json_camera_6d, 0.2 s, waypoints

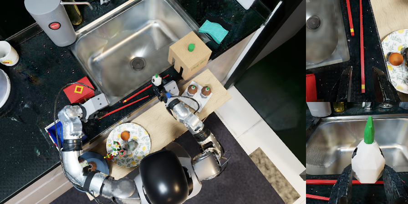R 19 -83 1071, -54 -75 37, 84 -52 17, 38. L -194 30 1023, 55 -8 83, 41 89 -19, 26. Camera 1070, 0 -30 -95
{"right": {"position": [0.019, -0.083, 1.071], "rotation": [-0.069, -0.402, -0.913, 0.836, -0.523, 0.168], "gripper": 0.038}, "left": {"position": [-0.194, 0.030, 1.023], "rotation": [0.726, -0.442, -0.526, 0.406, 0.894, -0.190], "gripper": 0.026}}

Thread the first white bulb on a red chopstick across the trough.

{"right": {"position": [0.019, -0.083, 1.071], "rotation": [-0.068, -0.402, -0.913, 0.836, -0.523, 0.168], "gripper": 0.000}, "left": {"position": [-0.203, 0.035, 1.040], "rotation": [0.778, -0.481, -0.405, 0.422, 0.877, -0.231], "gripper": 0.026}}
